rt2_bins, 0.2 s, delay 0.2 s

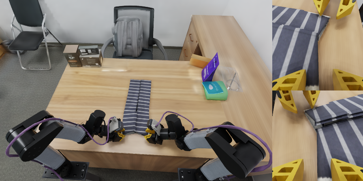R 193 -67 37, 12 85 -51, 96 -22 -14, 29. L 192 65 33, 9 -86 -51, -97 -19 14, 30. Camera -72 -22 818, 58 3 -81, 6 -100 0

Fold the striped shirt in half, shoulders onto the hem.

0 128 128 128 128 127 127 184 129 128 128 127 127 128 183
